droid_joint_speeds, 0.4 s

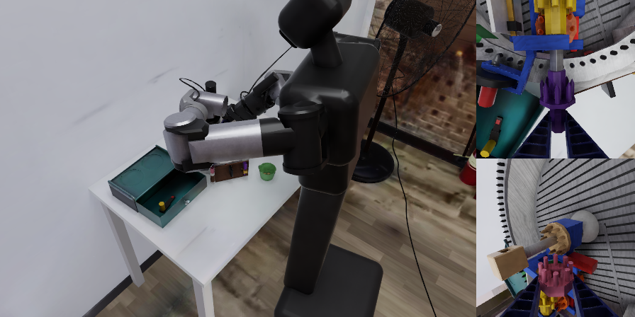R joints -11 -39 29 -131 -17 63 26, 384 -105 131, 65 28 -70, -64 -28 -71, 36. L joints -81 48 -78 -104 77 73 79, 347 67 125, 6 -11 -99, -92 -38 -1, 17. Camera -151 858 1044, 31 -65 -70, -90 -44 1

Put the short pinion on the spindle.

[-0.07, 0.04, 0.01, 0.07, -0.01, 0.00, -0.01, 1.00, 0.00, 0.00, 0.00, 0.00, 0.00, 0.00, 0.00, 1.00]
